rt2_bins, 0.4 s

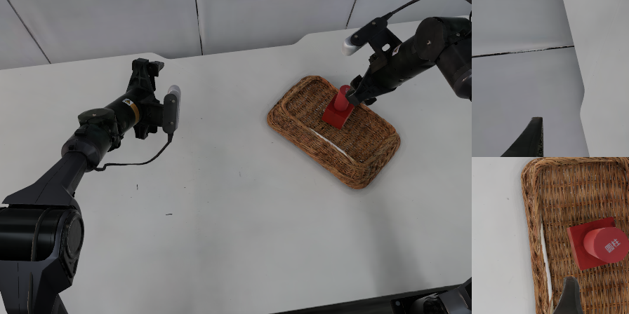R 421 -258 226, 26 21 -94, 53 -85 -4, 57. L 528 144 160, 70 -39 -59, -56 21 -80, 99. Camera 17 61 917, 40 -7 -92, -17 -99 0

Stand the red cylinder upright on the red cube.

0 128 128 128 128 128 128 107 128 128 128 128 128 128 1
